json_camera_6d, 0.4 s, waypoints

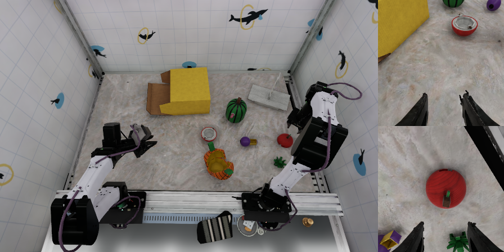R 474 12 937, 3 49 87, 77 54 -33, 41. L -160 62 911, 76 -15 63, 52 73 -45, 32. Camera 946, -3 -50 -87
{"right": {"position": [0.474, 0.012, 0.937], "rotation": [0.635, -0.681, 0.364, 0.772, 0.541, -0.334], "gripper": 0.041}, "left": {"position": [-0.160, 0.062, 0.911], "rotation": [0.391, -0.671, -0.630, 0.521, 0.726, -0.449], "gripper": 0.032}}

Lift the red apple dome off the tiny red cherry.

{"right": {"position": [0.479, 0.024, 0.958], "rotation": [0.802, -0.533, 0.271, 0.597, 0.689, -0.412], "gripper": 0.041}, "left": {"position": [-0.160, 0.062, 0.911], "rotation": [0.390, -0.675, -0.626, 0.516, 0.724, -0.458], "gripper": 0.032}}
